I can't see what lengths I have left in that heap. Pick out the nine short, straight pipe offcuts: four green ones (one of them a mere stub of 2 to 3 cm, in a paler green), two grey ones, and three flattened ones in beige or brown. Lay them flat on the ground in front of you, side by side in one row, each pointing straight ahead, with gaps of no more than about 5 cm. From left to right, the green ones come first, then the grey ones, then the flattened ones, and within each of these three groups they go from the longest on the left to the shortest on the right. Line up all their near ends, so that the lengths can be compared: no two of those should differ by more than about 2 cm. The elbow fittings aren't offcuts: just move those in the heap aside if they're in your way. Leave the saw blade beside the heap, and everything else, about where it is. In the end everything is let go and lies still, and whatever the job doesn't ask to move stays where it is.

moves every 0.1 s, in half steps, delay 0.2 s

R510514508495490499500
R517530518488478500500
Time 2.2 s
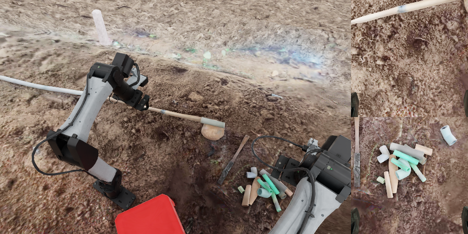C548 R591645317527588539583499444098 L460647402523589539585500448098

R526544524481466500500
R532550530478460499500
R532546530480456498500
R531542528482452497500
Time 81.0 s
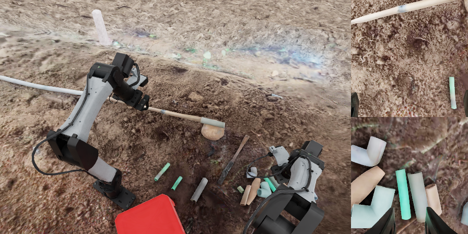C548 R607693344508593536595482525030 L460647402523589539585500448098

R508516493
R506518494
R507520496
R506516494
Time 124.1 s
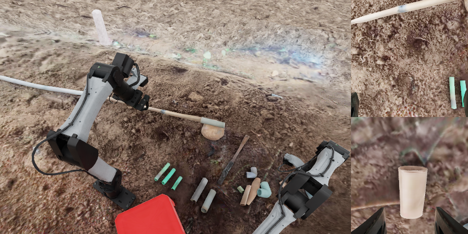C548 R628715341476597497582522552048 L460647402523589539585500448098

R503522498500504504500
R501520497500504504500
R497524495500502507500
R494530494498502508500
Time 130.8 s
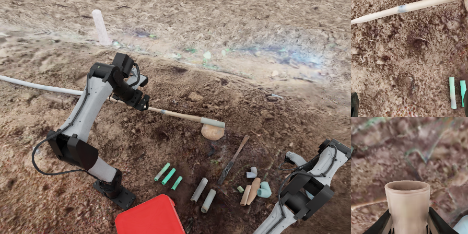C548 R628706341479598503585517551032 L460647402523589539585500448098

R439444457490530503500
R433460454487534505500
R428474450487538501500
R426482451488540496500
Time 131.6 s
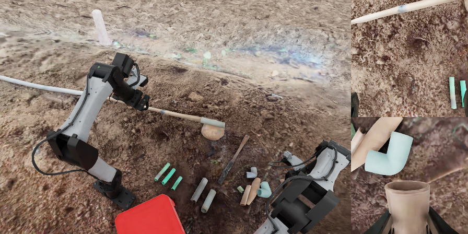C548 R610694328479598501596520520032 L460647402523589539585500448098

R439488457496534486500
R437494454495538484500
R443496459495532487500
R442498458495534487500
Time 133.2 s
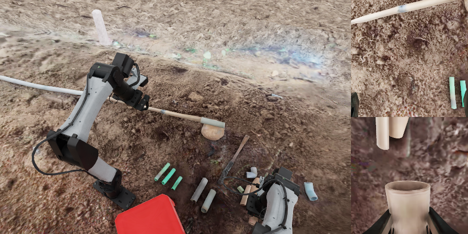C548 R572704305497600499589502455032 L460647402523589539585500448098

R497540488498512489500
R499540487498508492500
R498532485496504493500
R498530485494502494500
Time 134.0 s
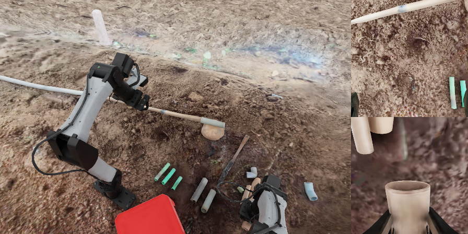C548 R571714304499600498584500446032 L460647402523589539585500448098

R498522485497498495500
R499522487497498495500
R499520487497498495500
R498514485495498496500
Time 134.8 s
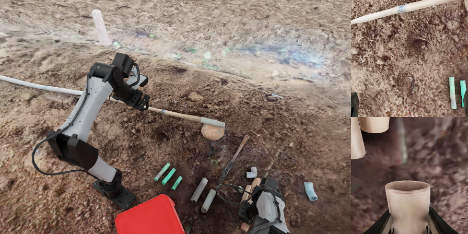C548 R571717304499600498584500446032 L460647402523589539585500448098

R500508488497498495500
R500508488497498495500
R500508488497498495500
R498506489
R501502495
R502500499
hold
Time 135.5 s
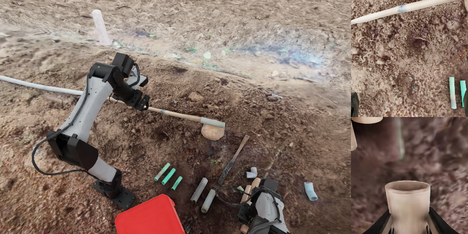C548 R570719302500600496585498447032 L460647402523589539585500448098

hold
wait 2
R500504500
R500510500
R500508500
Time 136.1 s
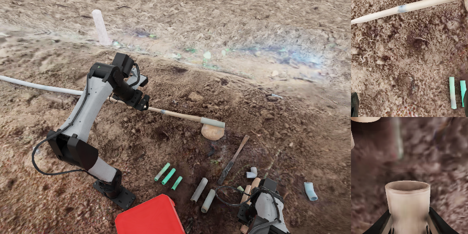C548 R571719302501600496585497447032 L460647402523589539585500448098

R499510498
R499514498
R498514497
R497516495
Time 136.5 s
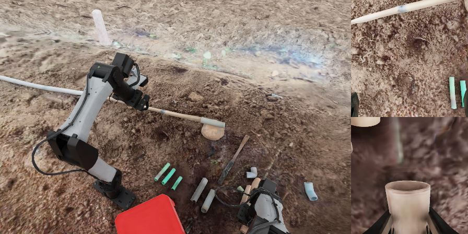C548 R571720302502600498585497447032 L460647402523589539585500448098

R498518497
R497516495
R500500500500500500500
hold
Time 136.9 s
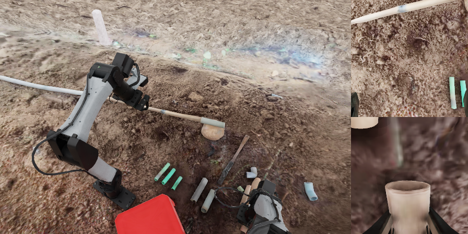C548 R571721303502600498585497447032 L460647402523589539585500448098

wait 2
R500500500500500500514
R500500500500500500511
R500500500500500500506
hold
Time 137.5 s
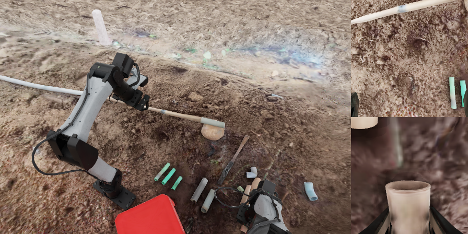C548 R571721303502600498585497447043 L460647402523589539585500448098

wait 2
R507470512
R516440523
R520414530502492496500
R523404535509486492500
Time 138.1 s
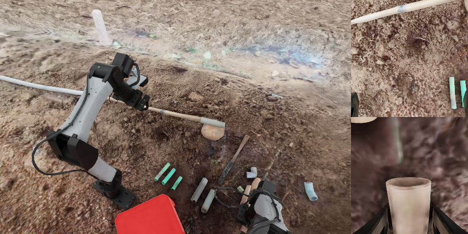C548 R570719302500600494585497447043 L460647402523589539585500448098

R514412524507470491500
R511420522506460490500
R508428525503452489500
R507432528502448487500
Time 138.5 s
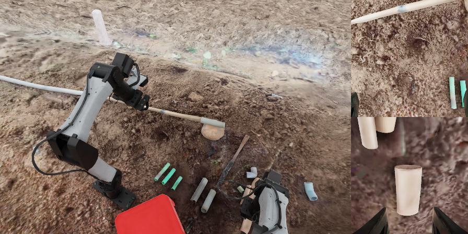C548 R572706304503600496589496455043 L460647402523589539585500448098

R507438535502446487500
R506440538500446488500
R507446543500446488500
R506454545498448489500
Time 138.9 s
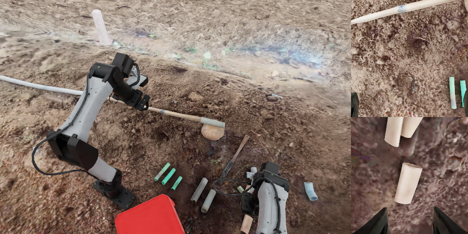C548 R571698307508600497597492476043 L460647402523589539585500448098

R504464549497448490494
R503470552495448491494
R502476557495448491500
R501480560495448491500
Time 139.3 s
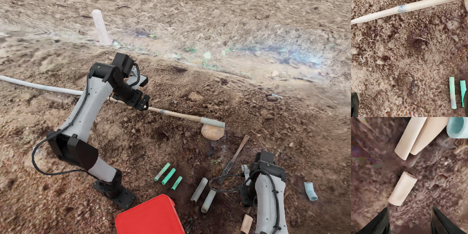C548 R571692315514599500599486506038 L460647402523589539585500448098

R502482566495446491500
R505484571497446490500
R507496578498456492495
R507504578499466494495
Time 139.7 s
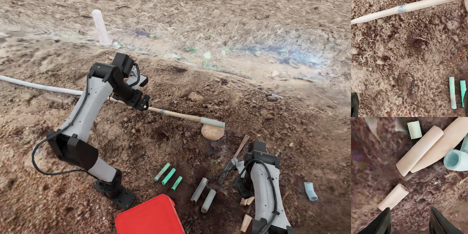C548 R571690324518598500593483531038 L460647402523589539585500448098

R507504559500478496500
R508512544501486497500
R508514537501492497500
R508520533501494497500
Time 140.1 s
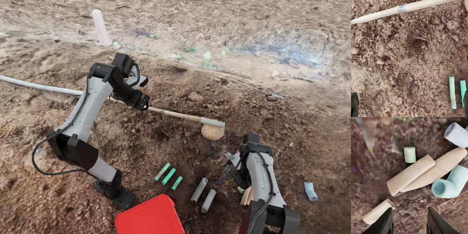C548 R571693332519598502588482543033 L460647402523589539585500448098

R505512525
R504512519
R503514512
R503520510
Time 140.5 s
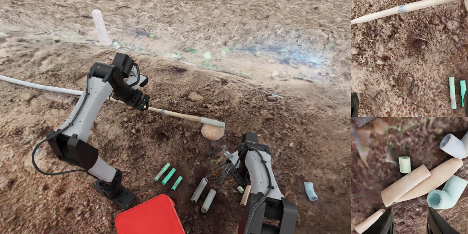C548 R572695336521598503588480544033 L460647402523589539585500448098

R502524503
R502524499494496501500
R501524497494496501500
R501526497494498501500
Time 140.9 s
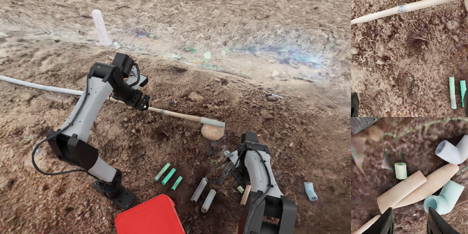C548 R572697338521598505587479544033 L460647402523589539585500448098

R502522496494498501500
R501518495494498501500
R501512497
R501510497
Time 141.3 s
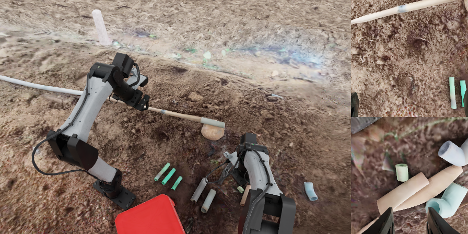C548 R572699338521598504587479544033 L460647402523589539585500448098

R501510497
R501510497
R501510497
R501510497
R502506499
R502504499
hold
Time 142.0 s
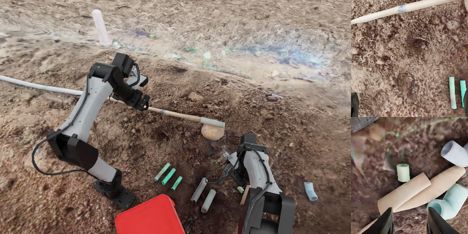C548 R572700338521598503587480545033 L460647402523589539585500448098

hold
R503520501
R503538501497498499500
R502564499492498498500
R502574496489498497500
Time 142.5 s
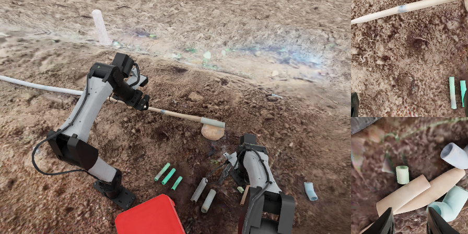C548 R572703339521598504587480546033 L460647402523589539585500448098

R502558496492498498500
R502548496495498499500
R503538501
R503538498
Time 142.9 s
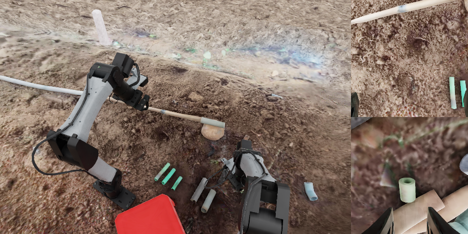C548 R573713338522598500586480547033 L460647402523589539585500448098

R501530495
R503524498
R506520499
R508520498
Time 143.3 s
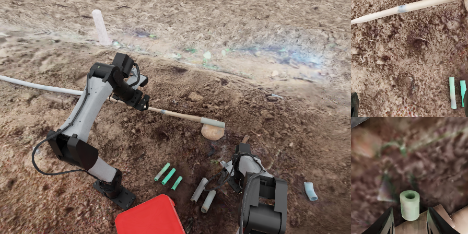C548 R573719339522598500586480547033 L460647402523589539585500448098

R507520496
R505516497
R507516496
R507518496
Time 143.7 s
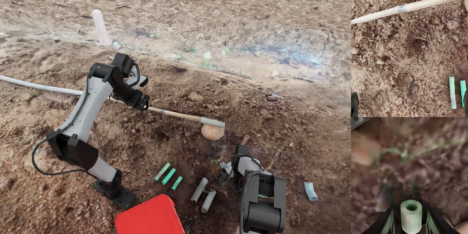C548 R573721339522598500585480548033 L460647402523589539585500448098

R505518492
R504518488494502501500
R504518488494502501500
R504518488494502501500
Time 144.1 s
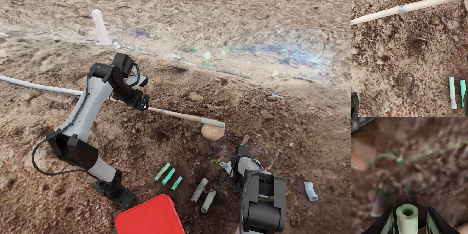C548 R574722340523597502585479548033 L460647402523589539585500448098

R503518486494502501500
R503518486494502501500
R503518486492502502500
R503518486492502502500
R503516486494502501500
R503516486494502501494
R503518486492502502494
R503516486492502502488
R502516487494502501488
R503514489494502501488
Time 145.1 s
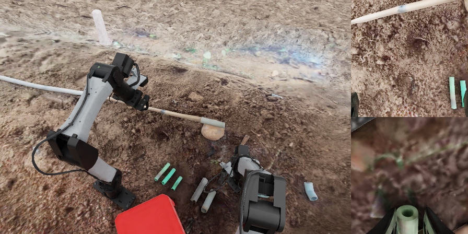C548 R574722340523597502585479549023 L460647402523589539585500448098

R503512489495502503490
R503512489495502503490
R503512489495502503494
R503512489494502501494
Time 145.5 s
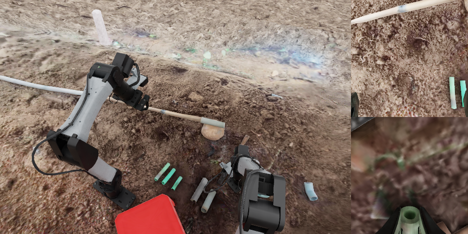C548 R574722340523597502585479549018 L460647402523589539585500448098

R503512489495502503494
R503512489495502503504
R503512489
R503512489
R503512489
R503512489
R503512489
R503512489
R508484502
R514458515
R514426520
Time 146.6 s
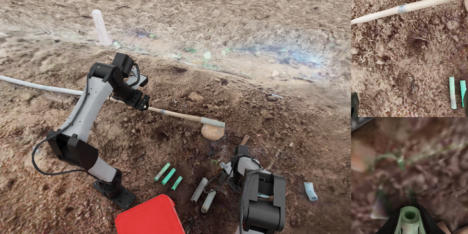C548 R574722340523597501585480549018 L460647402523589539585500448098

R514398531509502499500
R503378524513508499500
R495360519518514499500
R468382521522524498500
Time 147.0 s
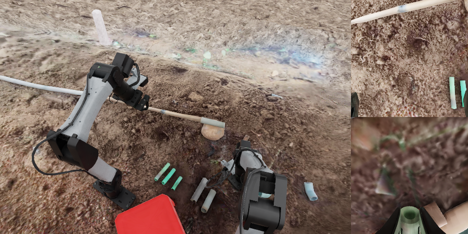C548 R574715338521597492585486550018 L460647402523589539585500448098

R442414520523532500500
R429446514520534502500
R422464509519540505500
R417472510520546507500
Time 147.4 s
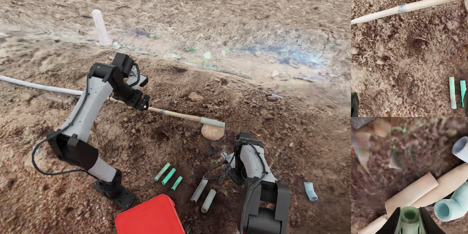C548 R568701337521597491590485541018 L460647402523589539585500448098

R424476506519542508500
R419482502517546509500
R415486497515550510500
R430486495512542509500
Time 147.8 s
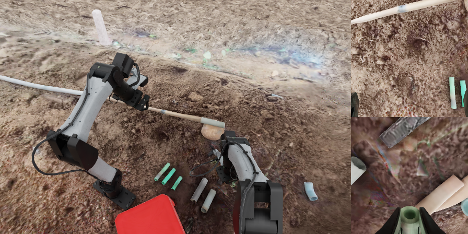C548 R557701338519598493595484527018 L460647402523589539585500448098

R427488495511546510500
R421490493511548510500
R432490496508540509500
R429494494509544511500
